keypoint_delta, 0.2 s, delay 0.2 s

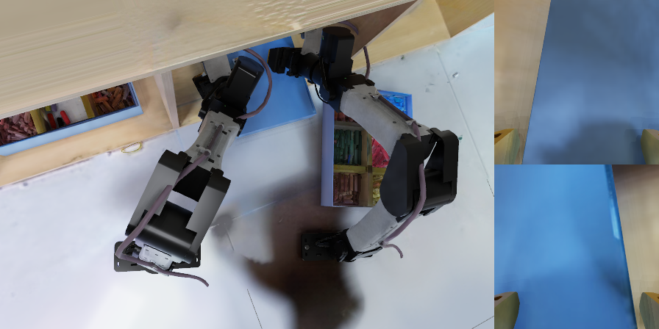R 236 740 372, -38 69 61, 92 30 24, 75. L 64 740 314, -10 67 74, 89 -27 36, 76. Camera 784, 18 98 10, 98 -18 0

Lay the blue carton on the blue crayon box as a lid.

R488501507497498501505503499 L506499511510503498503508494
